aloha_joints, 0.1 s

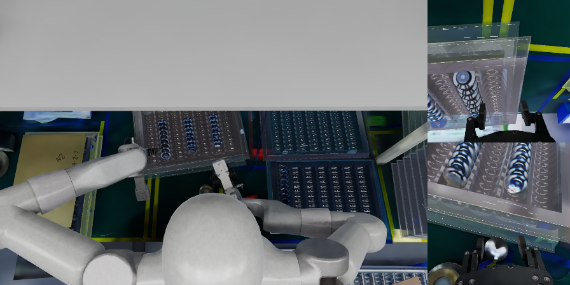R joints 28 36 -87 -119 62 19 -68, 335 -17 50, 74 22 -64, 39 -91 13, 52. L joints -103 63 126 -121 40 -10 -57, 395 255 125, 40 5 -91, -13 99 0, 52. Camera 36 4 1222, 33 0 -94, -1 -100 -1
[-1.795, 1.093, 2.207, -2.112, 0.700, -0.180, -0.993, 0.73, 0.485, 0.636, -1.521, -2.078, 1.085, 0.325, -1.179, 0.73]

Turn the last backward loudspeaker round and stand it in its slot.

[-1.795, 1.093, 2.207, -2.112, 0.700, -0.180, -0.993, 0.74, 0.421, 0.613, -1.490, -2.049, 1.037, 0.260, -1.185, 0.74]
